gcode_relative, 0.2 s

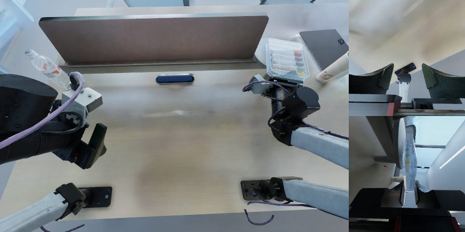R 408 -442 186, 95 -29 -8, 8 1 100, 25. L 168 233 250, 36 -23 -90, -53 -85 1, 86. Camera 89 11 625, 36 -2 -93, -4 -100 0

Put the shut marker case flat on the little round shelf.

T1 G91 G1 X19.0 Y-2.9 Z-14.1 A0.0 B0.0 C2.2 S0.0
T2 G91 G1 X0.0 Y0.0 Z0.0 A0.0 B0.0 C0.0 S86.5
